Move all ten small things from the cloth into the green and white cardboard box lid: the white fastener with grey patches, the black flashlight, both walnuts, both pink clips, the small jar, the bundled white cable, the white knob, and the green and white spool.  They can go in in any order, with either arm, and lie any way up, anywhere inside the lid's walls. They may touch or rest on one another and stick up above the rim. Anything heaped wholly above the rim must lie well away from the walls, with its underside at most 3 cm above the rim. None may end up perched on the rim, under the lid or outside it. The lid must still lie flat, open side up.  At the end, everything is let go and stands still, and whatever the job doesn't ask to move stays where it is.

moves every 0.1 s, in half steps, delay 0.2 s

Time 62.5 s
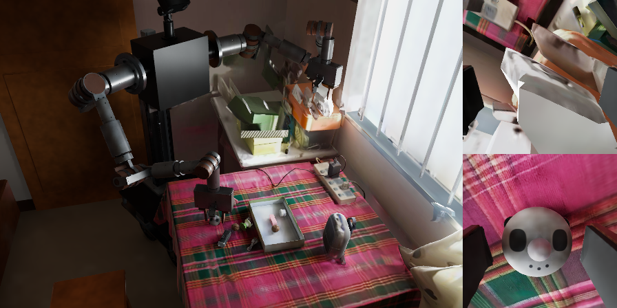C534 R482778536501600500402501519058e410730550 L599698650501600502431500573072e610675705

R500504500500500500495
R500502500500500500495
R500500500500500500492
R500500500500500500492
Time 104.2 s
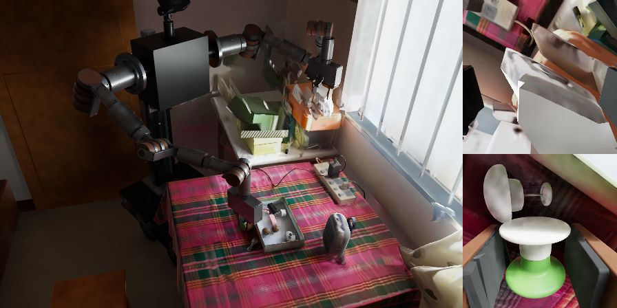C534 R512778528504600501567498425036e435700549 L599698650501600502431500573072e610675705

R500500500500500500495
R500488500500500500506
R500476500
R500472500
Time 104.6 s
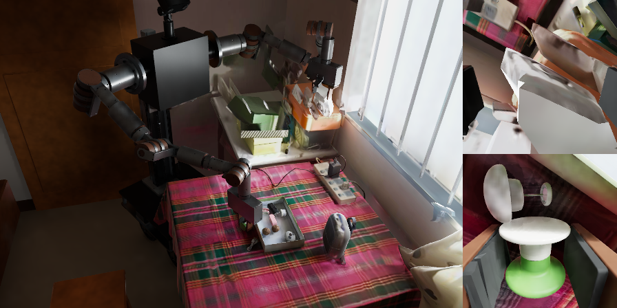C534 R512778528504600501567498425035e435700549 L599698650501600502431500573072e610675705

R501472499
R501482499
R500480500
R500474500
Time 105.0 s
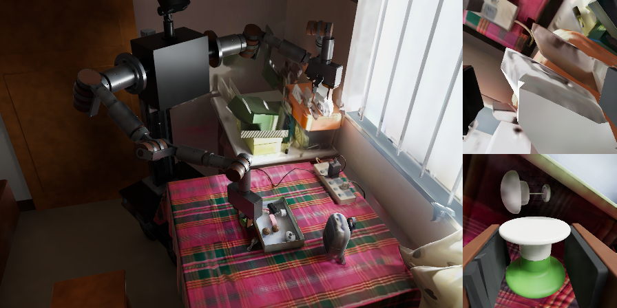C534 R512773528504600501567498425035e434699548 L599698650501600502431500573072e610675705

R501472499
R501472499
R501480499
R508482500500516500500
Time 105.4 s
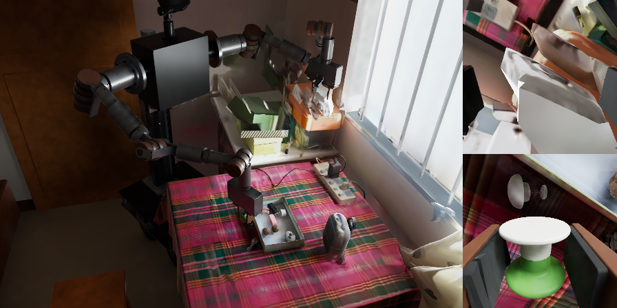C534 R512768528504600501567498425035e434698547 L599698650501600502431500573072e610675705

R516480501500532500500
R511486502500520500500
R504496501
hold
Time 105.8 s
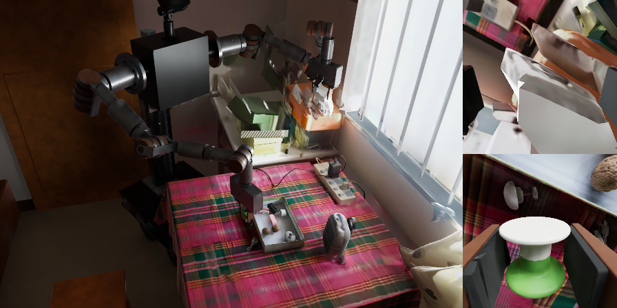C534 R513764528504600501556499417035e436695547 L599698650501600502431500573072e610675705

hold
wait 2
R517504502498504493500e497510503
R558514507494514476500e495530512
R600518517493524456500e490552523
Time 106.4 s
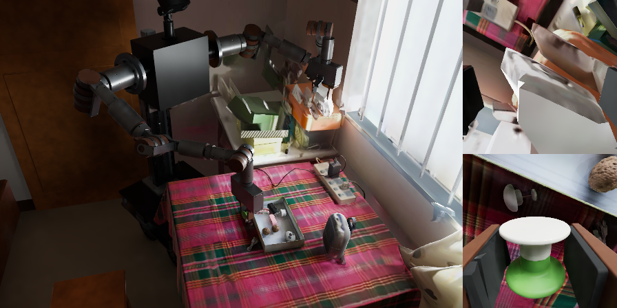C534 R514763528505600500555498416035e436696548 L599698650501600502431500573072e610675705

R623508527497530444500e485566532
R619494529501534442500e482566535
R595482526506530449500e485556532
R555484517505516467500e488536522
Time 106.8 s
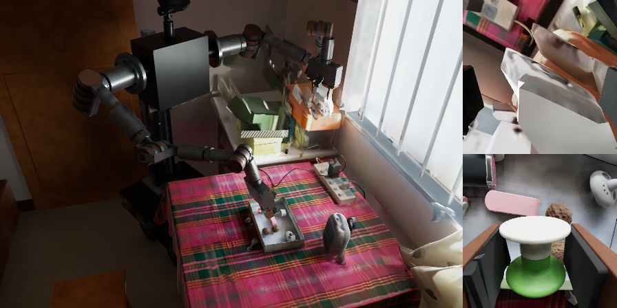C534 R537764531538592492532478408035e434705552 L599698650501600502431500573072e610675705

R517496508502506489500e495514509
hold
hold
hold
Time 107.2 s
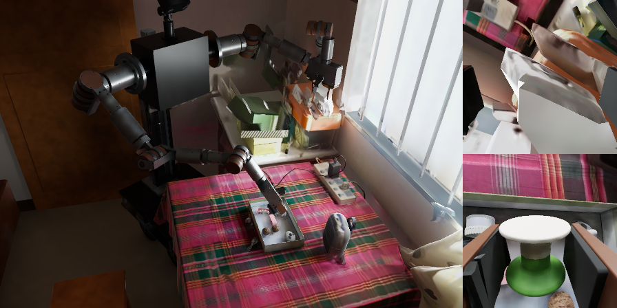C534 R547762533555583489517476405035e432712556 L599698650501600502431500573072e610675705

hold
R504512498
R510522495
R510526495
R508522497
R507520495
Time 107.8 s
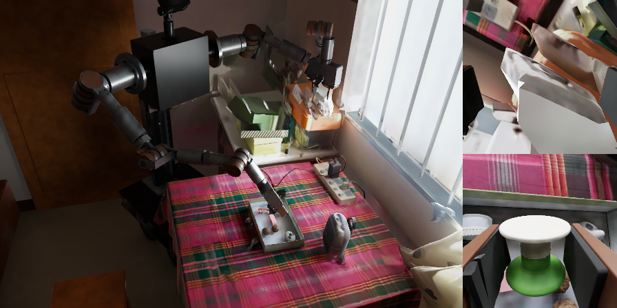C534 R548765533555583489517476404035e432711557 L599698650501600502431500573072e610675705

R503524494
R500528494
R500528494
R503528494
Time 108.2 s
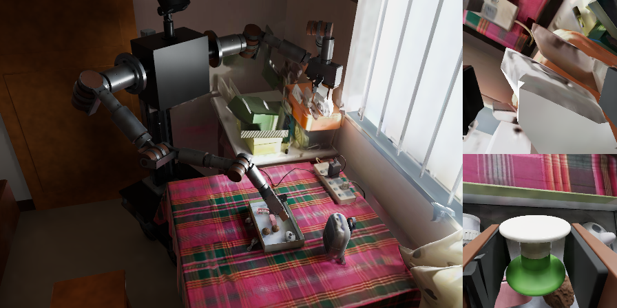C534 R549770532555583489517476405035e434710558 L599698650501600502431500573072e610675705

R501518496
R500508500
R501506499
R501504499500500500514
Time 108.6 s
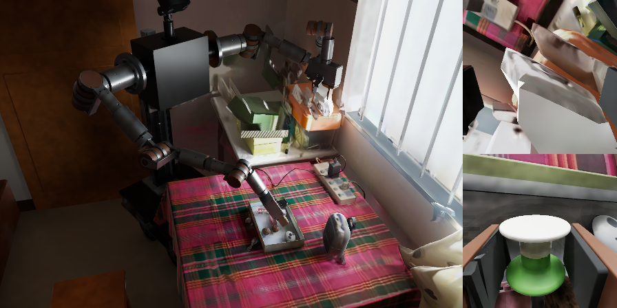C534 R549775531554583488517476405035e434710558 L599698650501600502431500573072e610675705

R500500500500500500509
hold
hold
hold
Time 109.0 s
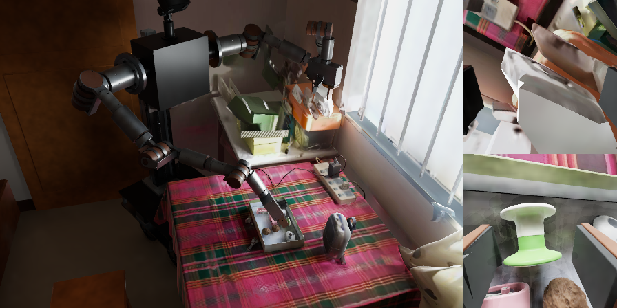C534 R549775530554583488517475405046e435709558 L599698650501600502431500573072e610675705

hold
hold
R499490501
R499478504
R499472507
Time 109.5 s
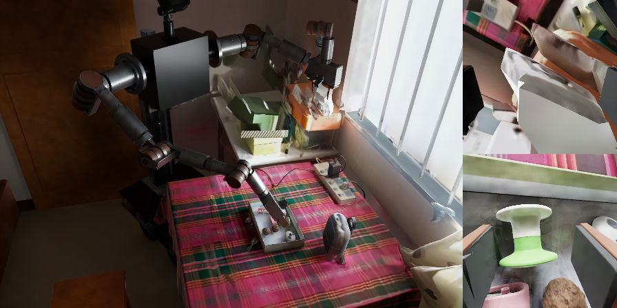C534 R550775531554583488517475405045e435710558 L599698650501600502431500573072e610675705

R499472507
R500472506
R500474506
R499472507
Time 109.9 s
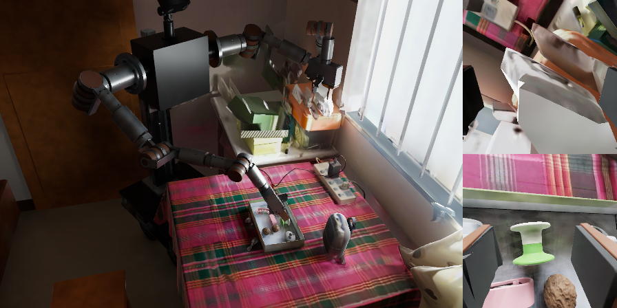C534 R550768533555583489517476404045e434710558 L599698650501600502431500573072e610675705

R497472506
R500482503
R490488502500486500500
R482486505500472500500
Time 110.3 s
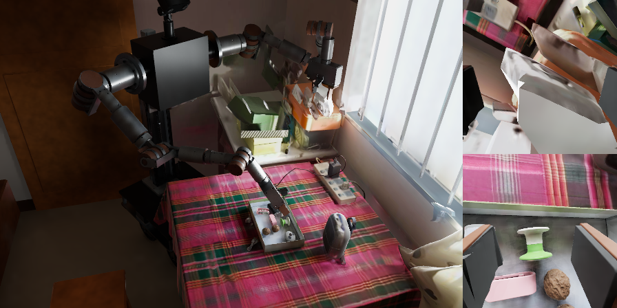C534 R550763534555583489517476404045e433710557 L599698650501600502431500573072e610675705

R487492499500484500500
R496498496
hold
hold
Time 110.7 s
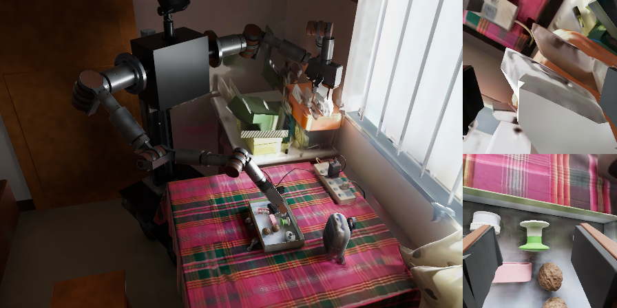C534 R547761534556583495529475407045e432711554 L599698650501600502431500573072e610675705

hold
R489506501502500507500e504494498
R459520501504500525500e512476495
R425528500507502544500e522456493
R401518497506506553500e528444493
R391502496505508555500e528442493
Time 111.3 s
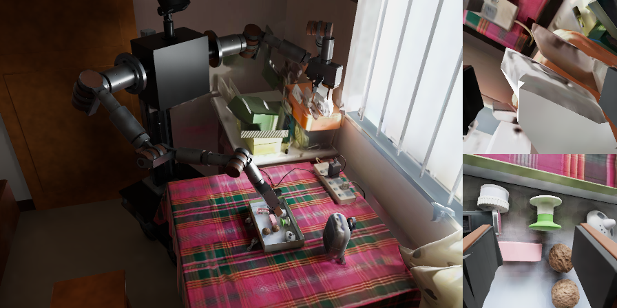C534 R540765534543590498531483407045e433708554 L599698650501600502431500573072e610675705

R404488497504508547500e524446494
R438484498503506530500e515462498
R477492498501502511500e507482501
hold
